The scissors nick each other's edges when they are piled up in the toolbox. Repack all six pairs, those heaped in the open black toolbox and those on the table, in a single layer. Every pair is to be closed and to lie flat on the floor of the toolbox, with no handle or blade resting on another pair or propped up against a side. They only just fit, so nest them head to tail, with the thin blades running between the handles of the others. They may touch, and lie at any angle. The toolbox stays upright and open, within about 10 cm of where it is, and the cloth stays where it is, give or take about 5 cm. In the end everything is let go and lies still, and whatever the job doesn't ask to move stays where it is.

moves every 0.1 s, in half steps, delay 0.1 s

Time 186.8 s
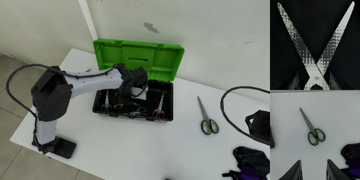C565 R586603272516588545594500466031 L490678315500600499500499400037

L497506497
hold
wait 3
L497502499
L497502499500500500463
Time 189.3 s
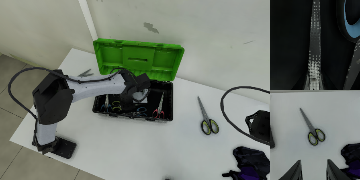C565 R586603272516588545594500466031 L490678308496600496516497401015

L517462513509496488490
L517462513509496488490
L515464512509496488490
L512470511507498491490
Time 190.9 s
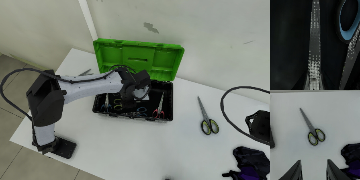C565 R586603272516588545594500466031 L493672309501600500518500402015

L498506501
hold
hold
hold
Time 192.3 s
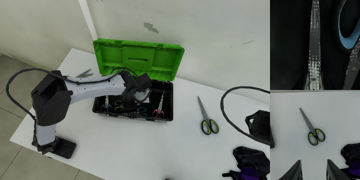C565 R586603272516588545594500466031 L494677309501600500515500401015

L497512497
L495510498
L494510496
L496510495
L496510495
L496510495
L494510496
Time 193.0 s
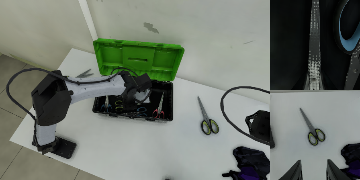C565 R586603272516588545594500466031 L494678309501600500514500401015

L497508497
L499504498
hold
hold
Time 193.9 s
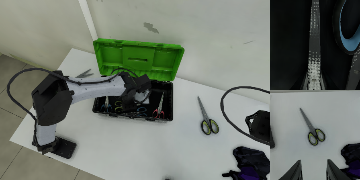C565 R586603272516588545594500466031 L493679308501600500514500401035

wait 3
L500480500
L500460500
L491438505502498499500
L488418513504498494500
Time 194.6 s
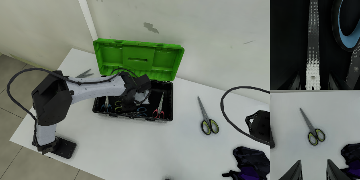C565 R586603272516588545594500466031 L493677308499600499514499401035

L459396523507496491500
L435376534510494486500
L402368546511490483500
L378376545512488485500
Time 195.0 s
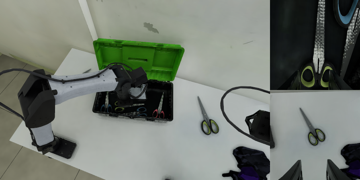C565 R586603272516588545594500466031 L485663312505600502517501401035

L364400542510486486500
L359418539510486486500
L354448543508486487505
L356470549508488487505
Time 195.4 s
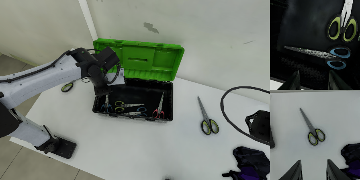C565 R586603272516588545594500466031 L462650321510599508529505404037

L358496555506490487500
L366510560506490487500
L377518573508492487500
L388520584508492487500
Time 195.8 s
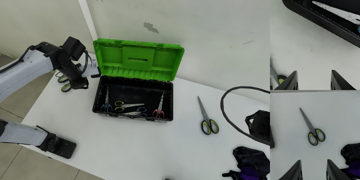C565 R586603272516588545594500466031 L436653329512599508541502409040

L404520587506494487500
L416524587502494489500
L440514581505496490500
L454502574507496491500
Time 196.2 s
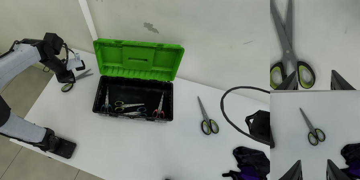C565 R586603272516588545594500466031 L419660341514599506549498413040

L473498554508498493500
L483496542506498494500
L493496528504500494500
L499494522504500494500
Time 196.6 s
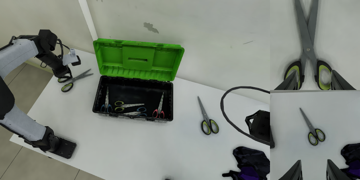C565 R586603272516588545594500466031 L415662347515599507551498414040

L501492515505500496500
L502488512507498495500
L502486512507498495500
L501486510505498496500
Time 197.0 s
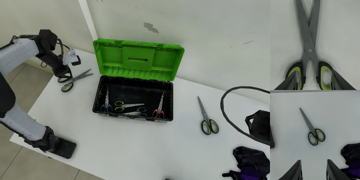C565 R586603272516588545594500466031 L414662347515599507550498414040

L501488510505498496500
L501488510505498496500
L501488508505498496500
L501488508
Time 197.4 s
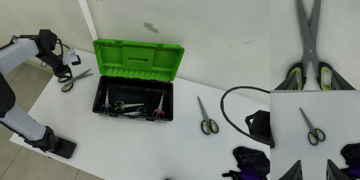C565 R586603272516588545594500466031 L415662347516598507550498414040

L501488508
L500490506
L499492504
L501494502
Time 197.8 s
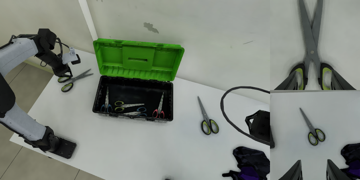C565 R586603272516588545594500466031 L415662348517598508551498414040

L500494500
L500494500
L500496500
hold
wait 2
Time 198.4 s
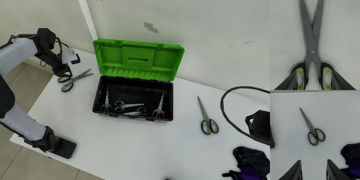C565 R586603272516588545594500466031 L415661348517598509551499414040

hold
L500516500
L501534502
L500556500
L499578496496502501500
L499584496494502502500
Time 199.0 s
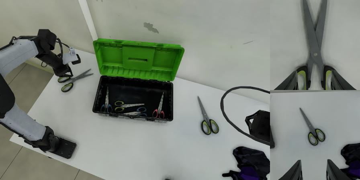C565 R586603272516588545594500466031 L415664349517598512551501414040

L499586498494502502500
L499578498494500502500
L499570496494500502500
L499558496
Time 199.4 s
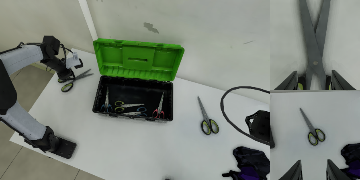C565 R586603272516588545594500466031 L415672350517598512551501414040

L499552492494502502500
L500548487492502501500
L499546485490502501500
L499540485490500501500
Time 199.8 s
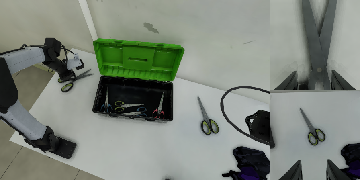C565 R586603272516588545594500466031 L415675351517598513551503414040

L498536484490500501500
L500532483490500501500
L500534481490500501500
L500534481490500501500
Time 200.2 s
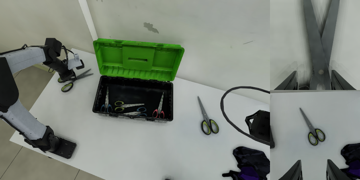C565 R586603272516588545594500466031 L415675351517598514551503414040

L500534481490500501500
L500532481490502501500
L500528483490500501500
L500518487494500500500
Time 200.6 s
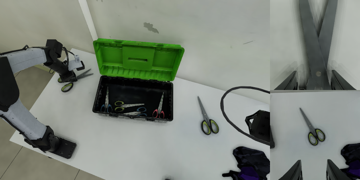C565 R586603272516588545594500466031 L415678349517598511551500414040

L498508494
L499504496
L499504498
L499504496498500501461
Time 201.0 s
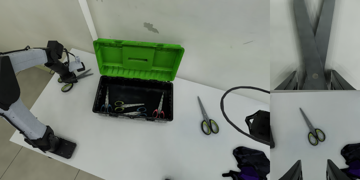C565 R586603272516588545594500466031 L415679349517598510551500414040

L499504496498500501461
L499504496498500501479
L499504496498500501481
L499504496498500501481
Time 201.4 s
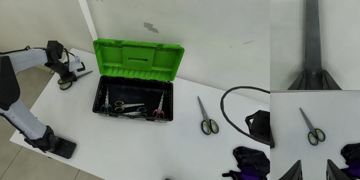C565 R586603272516588545594500466031 L415679349517598510551500414020

L499504496498500501481
L499484496
L499466496
L501430491500502500490
L501394485503506497490
L513358464510512492490
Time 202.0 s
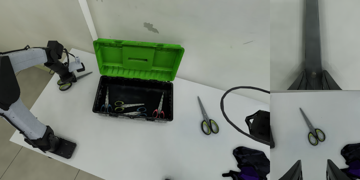C565 R586603272516588545594500466031 L415677346517598505551496414020

L523334445515520488490
L543344425514526486490
L560366417511530488490
L585400423504530494490
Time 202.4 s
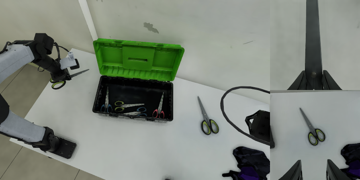C565 R586603272516588545594500466031 L418656338521597510543500410020

L606420428502530499490
L628442442502528506490
L635452456506522511490
L643460473512514515490
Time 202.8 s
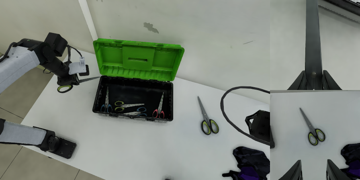C565 R586603272516588545594500466031 L438650326520598503522498402020

L645466485514508516490
L647480495517504517490
L648484498520502514490
L642490505523498511490
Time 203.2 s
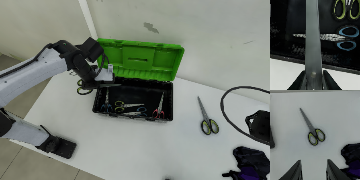C565 R586603272516588545594500466031 L464650321510599505509504400020

L636494511525498506490
L612506522526496501490
L594518530524496496490
L566538542522496490490
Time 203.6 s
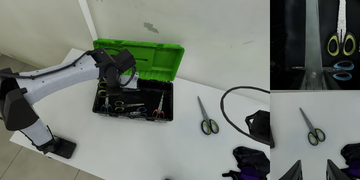C565 R586603272516588545594500466031 L483656319505599511503511401020

L552554551521496486490
L538558548517496483490
L530560542514496485490
L524540538514498485490
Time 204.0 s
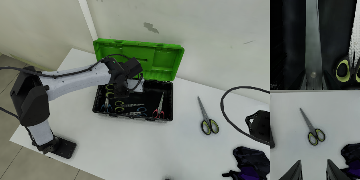C565 R586603272516588545594500466031 L487668323506599514504514401020

L525522536514498485490
L523504530512500485490
L522496526511500488490
L519488523509500490490
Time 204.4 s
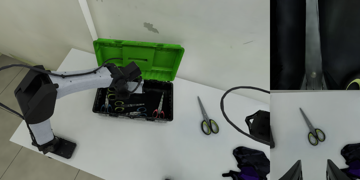C565 R586603272516588545594500466031 L488674325509598517506516401020

L517484519508500493490
L514482516508500493490
L514482514508500493490
L514480514508500493490
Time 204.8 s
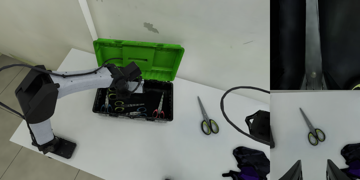C565 R586603272516588545594500466031 L489674325510598517506517402020

L512480515506500494490
L512480515506500494490
L511480513506500494490
L509482514507500495490
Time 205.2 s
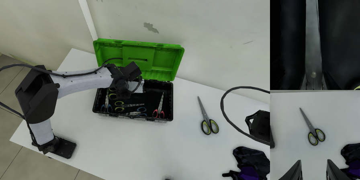C565 R586603272516588545594500466031 L489674326511598518506517402020

L508482512505500496490
L506482511
L505484507
L501490504
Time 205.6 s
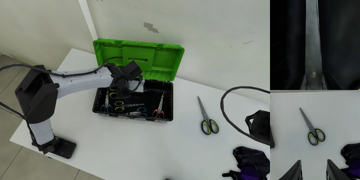C565 R586603272516588545594500466031 L490673327512597520507519402020

L500492500
L500494500
L500494500
L500494500
L500494500
L500494500
hold
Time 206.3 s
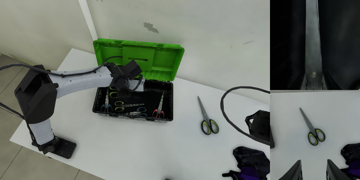C565 R586603272516588545594500466031 L490672327512597520507519402020

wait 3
L499508504501500497490
L497514510502502493490
L499524509502502493490
L498534505
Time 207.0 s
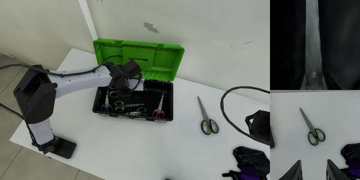C565 R586603272516588545594500466031 L489672329514597521507521402020

L502534499
L505534496
L504532494
L502534493
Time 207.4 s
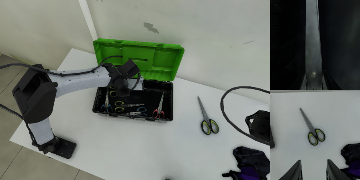C565 R586603272516588545594500466031 L490674330516596523507522403020

L501530491
L499530490
L498530488494502502490
L498530488494502502490
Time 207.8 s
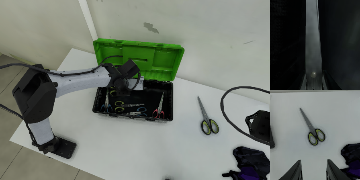C565 R586603272516588545594500466031 L490673330516596524507523403020

L498530488494502502490
L498530488494502502490
L498530488494502502490
L499526490495502504490
L499522492
L500518494
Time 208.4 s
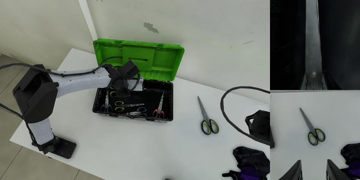C565 R586603272516588545594500466031 L490676330516596522507522403020

L501512496
L501504496
hold
hold
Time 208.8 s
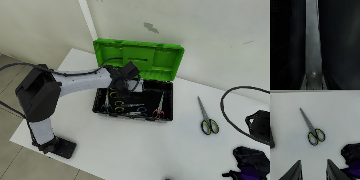C565 R586603272516588545594500466031 L490677329515596522506521402020

hold
R501518508494496502500 L498500501500500500519
R502538516490490501500 L498500501500500500519
R503574533480482505500 L500482500500500500517
R506602547475474507500 L500462500
R509628562470464506500 L491446499499496498500
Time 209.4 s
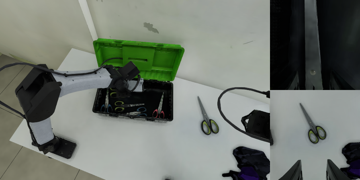C565 R587612275510592537596501471031 L489677329514597521506520402038

R510640571467458503500 L485430499501492496500
R512646574466456499505 L459412493501480491500
R512650574465454498505 L437396489501468485500
R515638567469458496505 L403380490500452481500
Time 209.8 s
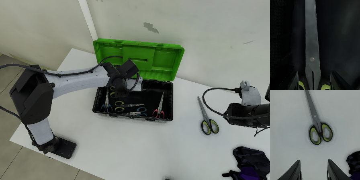C565 R588636285500598518600502491036 L486668328515596522511520403038

R517626560470460494500 L380378492497442480500
R515600548476466493500 L373376494496436478500
R513578542483468493500 L371376495495434479500
R511550532492476494500 L372380492495436479495
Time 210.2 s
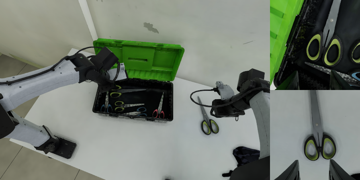C565 R589656292498600501600502507037 L468648329519594529541519411038

R508534523496482495500 L371382490495436479495
R505522513497488497500 L373376490496438478495
R501516508497492499500 L376368491498438477500
R499512503496494501500 L377370488501440478500
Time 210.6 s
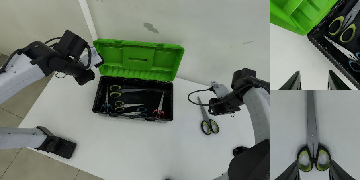C565 R591659295500600501599500513037 L447630331519592535569513429032

R496508501 L377378482501442478500
R496508499 L386394479500448481500
R496508499 L398402477502454482500
R496508499 L422420477503464484500
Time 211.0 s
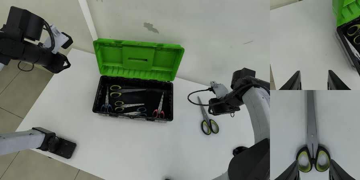C565 R591660295500600501599500514037 L428612332515589543588508453032

R496506499 L438434480504472486500
L457452481502480489500
R499498503 L471462485503486490500
L485472486502492493500
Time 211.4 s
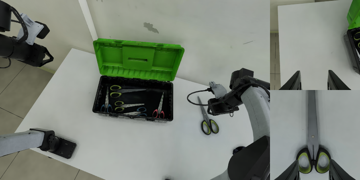C565 R591661296500600500599500515037 L419605331514588546594504465032

L490478489502494495500
L493482492504496494500
L495484493505496496500
L496486495505496496500
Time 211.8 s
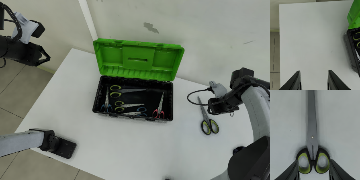C565 R591660296500600500599500515037 L418604331514588546594502466032

L498486494
L498486494
L498486494
L498486494
L499490496
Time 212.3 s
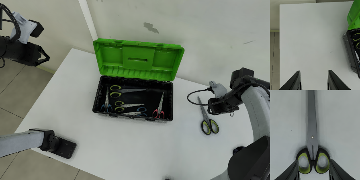C565 R591660296500600500599500515037 L418603330515587547594502467032

L498494501
L500498500
hold
hold
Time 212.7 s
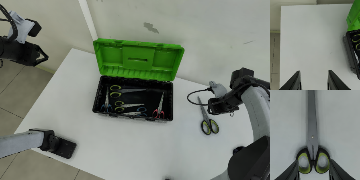C565 R591660296500600500599500515038 L418602330515586548595501468032

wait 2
R499516498
R499532498
R499556496
R498574494
R500576500
R502568506
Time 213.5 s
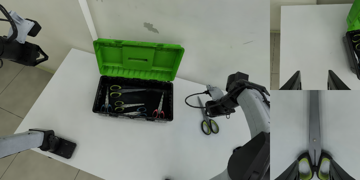C565 R590669294499600497599502515038 L418602330515586548595501468032

R504554511505500496500
R503546509505500496500
R503536508
R501530504
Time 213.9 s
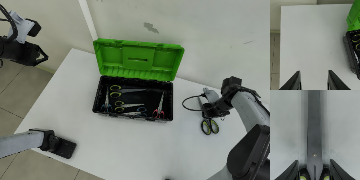C565 R590676295499600498599501516037 L418602330515586548595501468032

R501522502
R500520500
R499514498
R499512498
